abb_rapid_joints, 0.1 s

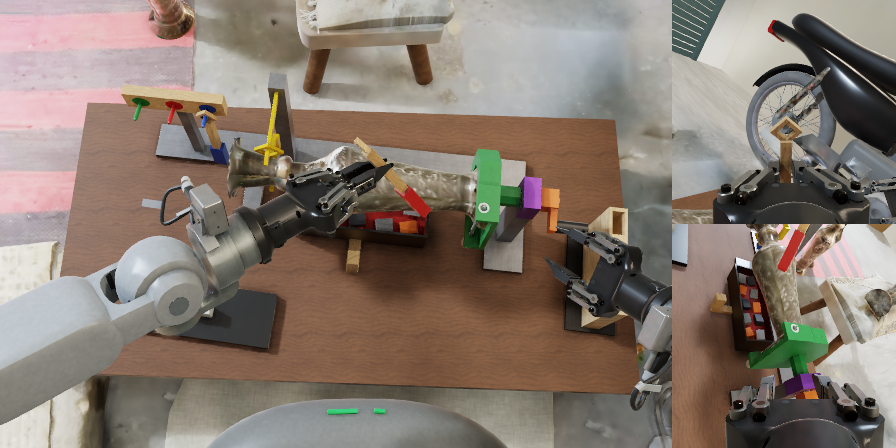R joints -55 -8 -12 127 25 -9 -2, 400 -240 410, 60 44 -67, 79 -24 56, 42. L joints 26 -29 37 -115 -85 -3 4, 468 -9 493, 56 -81 -16, -65 -56 52, 12. Camera 135 35 1289, 31 1 -95, 4 -100 0
T_ROB_R: MoveAbsJ [-55.4,-7.5,-11.8,127.3,24.5,-9.2,-2.4], vmax, fine, tool0;
T_ROB_R: g_MoveTo 41.8;
T_ROB_L: MoveAbsJ [25.7,-29.4,37.2,-114.7,-85.3,-2.9,3.7], vmax, fine, tool0;
T_ROB_L: g_MoveTo 11.5;

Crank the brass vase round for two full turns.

T_ROB_R: MoveAbsJ [-57.0,-1.8,-10.7,121.8,13.9,-13.5,-5.4], vmax, fine, tool0;
T_ROB_R: g_MoveTo 42.3;
T_ROB_L: MoveAbsJ [21.2,-28.4,33.8,-116.7,-77.4,10.1,-3.0], vmax, fine, tool0;
T_ROB_L: g_MoveTo 0.0;
